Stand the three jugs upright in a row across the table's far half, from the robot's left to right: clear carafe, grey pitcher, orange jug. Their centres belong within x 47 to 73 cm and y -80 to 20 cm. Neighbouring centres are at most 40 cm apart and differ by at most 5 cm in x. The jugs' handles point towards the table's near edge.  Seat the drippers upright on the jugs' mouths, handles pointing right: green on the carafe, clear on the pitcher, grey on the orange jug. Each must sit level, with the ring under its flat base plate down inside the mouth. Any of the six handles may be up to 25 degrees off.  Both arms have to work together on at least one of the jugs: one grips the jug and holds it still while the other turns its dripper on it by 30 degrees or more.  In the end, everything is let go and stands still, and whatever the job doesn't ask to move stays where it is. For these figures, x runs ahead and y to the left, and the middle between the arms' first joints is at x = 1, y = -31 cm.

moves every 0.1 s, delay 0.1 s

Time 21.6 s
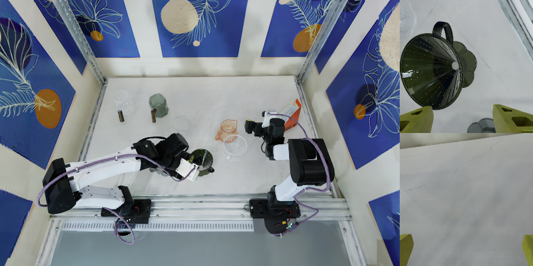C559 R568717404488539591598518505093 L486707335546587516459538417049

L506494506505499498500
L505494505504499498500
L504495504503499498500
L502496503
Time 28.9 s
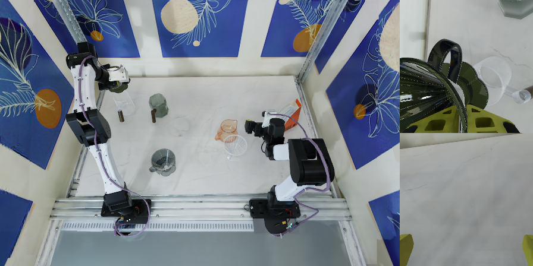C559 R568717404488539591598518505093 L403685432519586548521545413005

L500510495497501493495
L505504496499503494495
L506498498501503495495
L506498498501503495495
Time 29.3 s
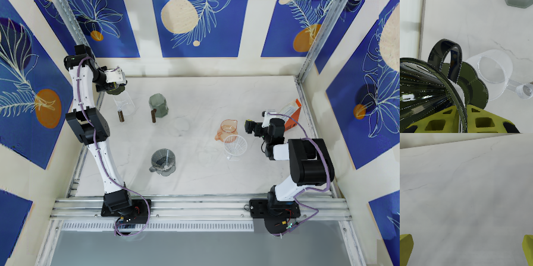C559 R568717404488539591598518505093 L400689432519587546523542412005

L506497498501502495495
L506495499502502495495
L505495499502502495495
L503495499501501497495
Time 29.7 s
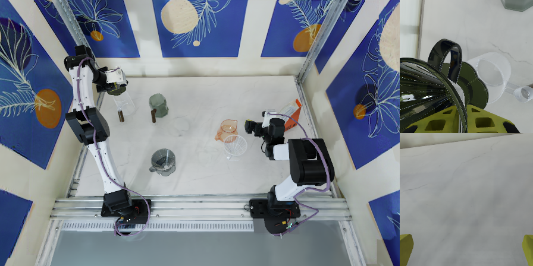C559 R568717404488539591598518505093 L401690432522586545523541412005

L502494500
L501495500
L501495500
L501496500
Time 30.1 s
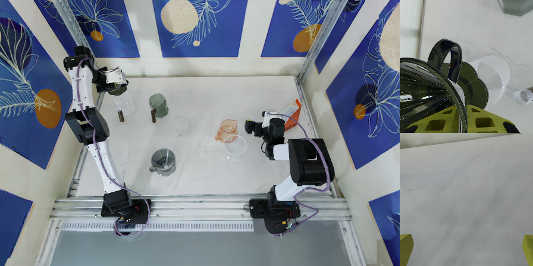C559 R568717404488539591598518505093 L402689432524586546523541412005

L500496499
L500498499
hold
L501502498
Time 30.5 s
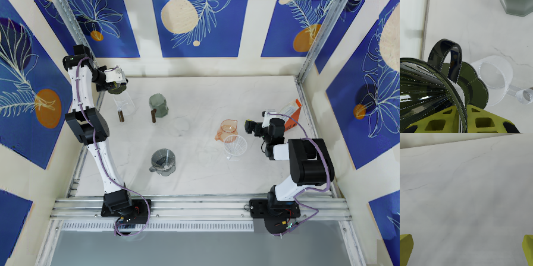C559 R568717404488539591598518505093 L401688433524585547523543412005

L501504497
L501504498
L501504498
L500504499
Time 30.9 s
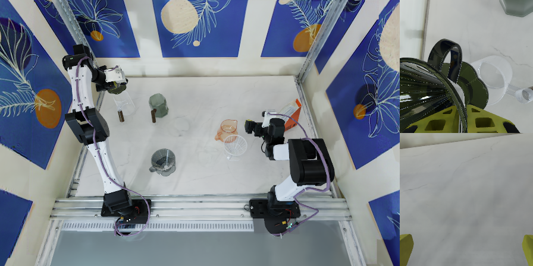C559 R568717404488539591598518505093 L402687432524585547523542412005

L500503499
L500503499
L500503499
L500503500
L500503499
L501502498500497500495
L502501497500493501495
L505495494502491502495
L506479494506489504495
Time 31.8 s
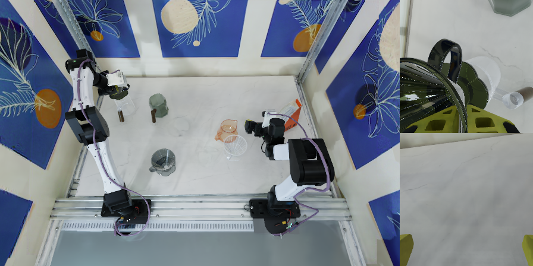C559 R568717404488539591598518505093 L402694430525588541526535410005

L508479493506490504495
L508479499507493504495
L503483505508495504495
L499487508509497504495
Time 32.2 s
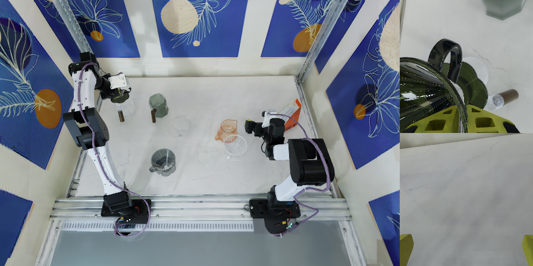C559 R568717404488539591598518505093 L405694425521589541532533411005

L498489508508498504495
L499488507508498504495
L499488506507498504495
L499489504506498503495
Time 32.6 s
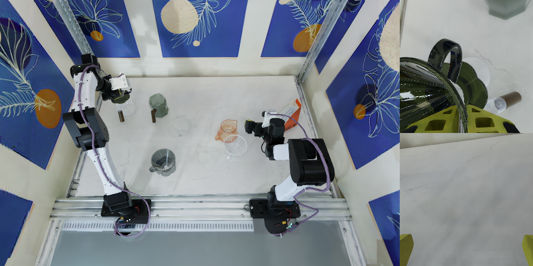C559 R568717404488539591598518505093 L405696425521588543533535412005

L499489505506498503495
L499489505505498503495
L499493505505499503495
L499497505505499503495
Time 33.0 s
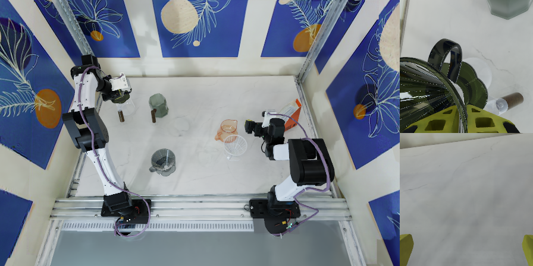C559 R568717404488539591598518505093 L405696426520587544533536413005

L499499504504499503495
L500502502503499503495
L500503501502499502495
L500504500
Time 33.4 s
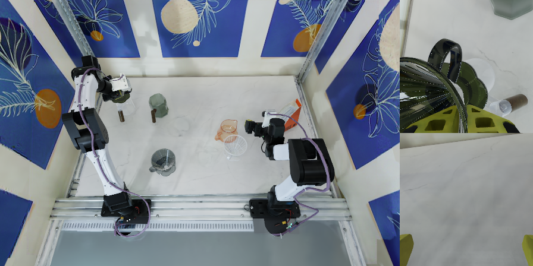C559 R568717404488539591598518505093 L405697426520586547533539414005

L500504500
L500504500
L500503500
L500503500
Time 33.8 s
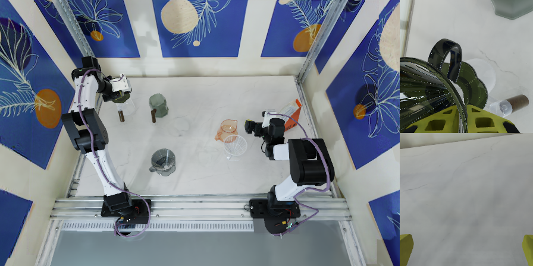C559 R568717404488539591598518505093 L405697426520586548533540414005

L500503500
L500503500
L500503500
L499503500
L499503500
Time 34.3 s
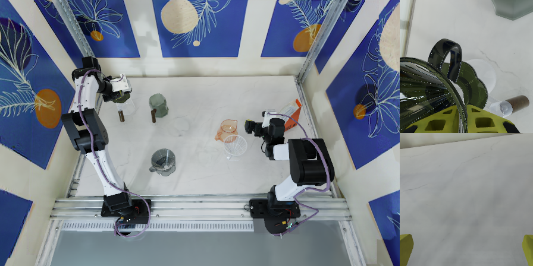C559 R568717404488539591598518505093 L405697426520585548533540415005

L499503499
L499503499
L499503499
L499503499
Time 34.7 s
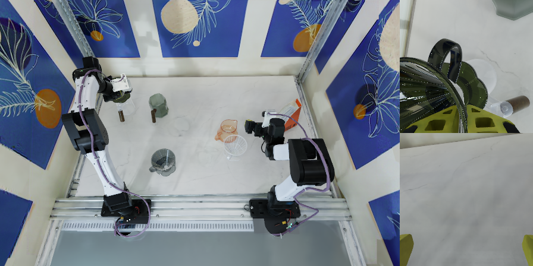C559 R568717404488539591598518505093 L406697427519585548533541415005

L499503499
L499502499498499501537
L499502499498499501537
L500501499499500500525
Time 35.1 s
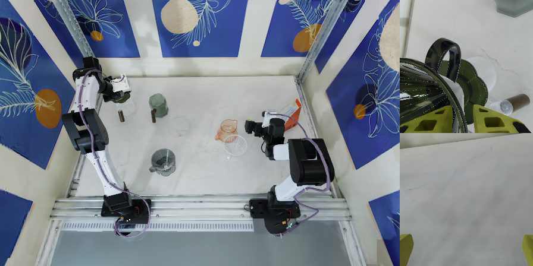C559 R568717404488539591598518505093 L405697426517586548533541415028

hold
L501500499
L502501498498500498500
L502494492497501498500
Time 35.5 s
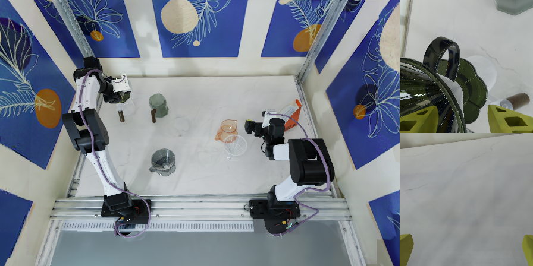C559 R568717404488539591598518505093 L405698426516587547533541415040

L502486488497501497500
L501470485498501498500
L500455485
L503447486504504499509
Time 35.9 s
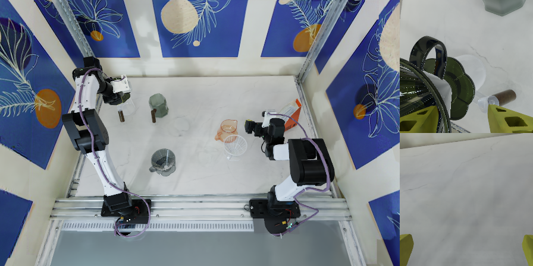C559 R568717404488539591598518505093 L406696423517589543533536413040

L505447486505506500509
L521461482507513501505
L537470479508519501500
L558482471508526501500
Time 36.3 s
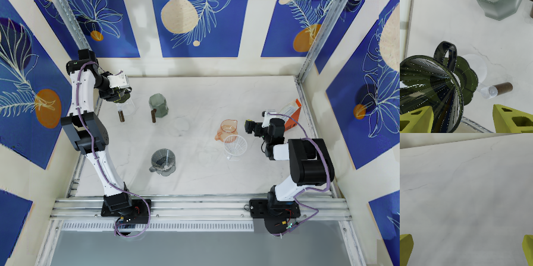C559 R568717404488539591598518505093 L407687420518588543529537412049

L575487469509531501500
L582490470510534501500
L580490474512533500500
L577490476513533500500
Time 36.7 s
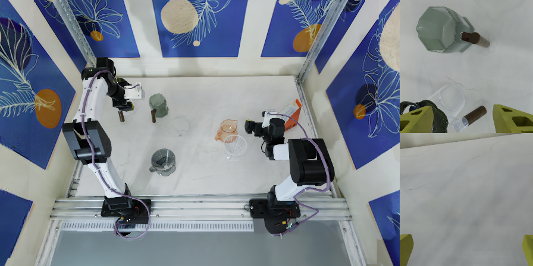C559 R568717404488539591598518505093 L428689406528590534503534406049

L576492476512532499500
L577492475512532499500
L577493475512532498500
L577494473511532498500
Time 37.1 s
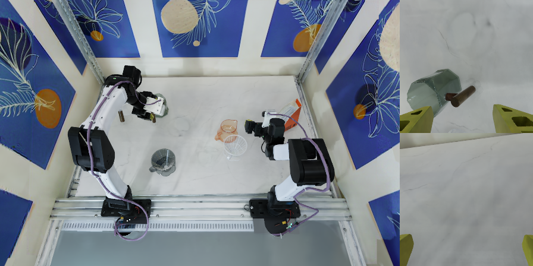C559 R568717404488539591598518505093 L452693394536590525471536411049

L576494473511531497500
L576495473510531497500
L575496473509531497500
L575498473508531497500
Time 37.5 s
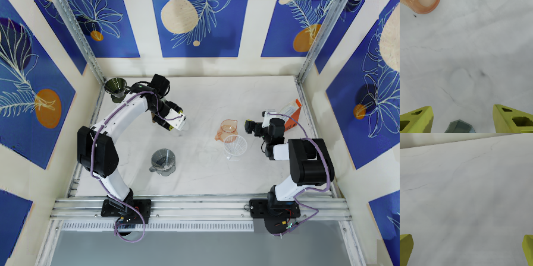C559 R568717404488539591598518505093 L476696382542590514444538427049

L576503474507531498500
L576504477506530498500
L576500480507530497500
L568498485507526496500
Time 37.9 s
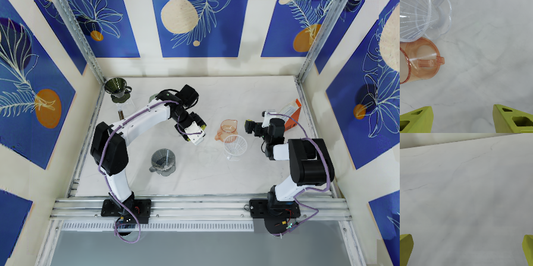C559 R568717404488539591598518505093 L498701370543591500422537449049

L561499488507523495500
L544505492505516496500
L532509496504510497500
L520504501503506496500
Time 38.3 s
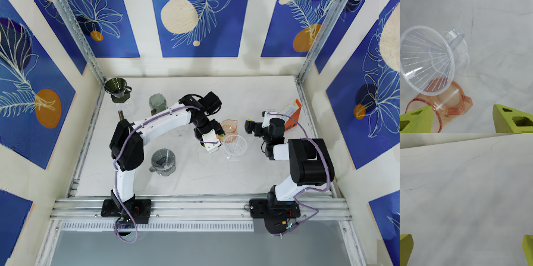C559 R568717404488539591598518505093 L515705364542591493413538467049

L515497506504504495500
L512492508504503495500
L511491507504503495500
L511491507504502495500
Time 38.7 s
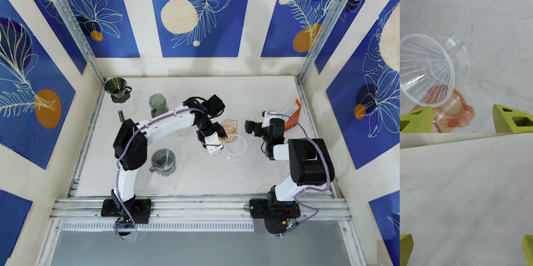C559 R568717404488539591598518505093 L516707363541591492412537469049

L511491507504502495500
L509492506503502495500
L507494504502502497500
L504498501
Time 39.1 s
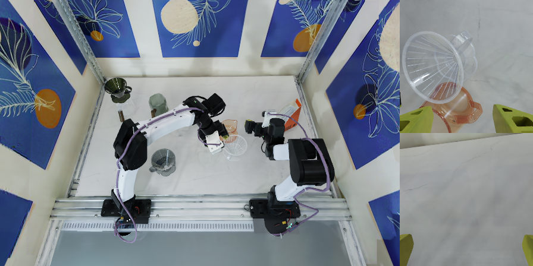C559 R568717404488539591598518505093 L518706365544590494413541471049

L502499500
hold
hold
hold
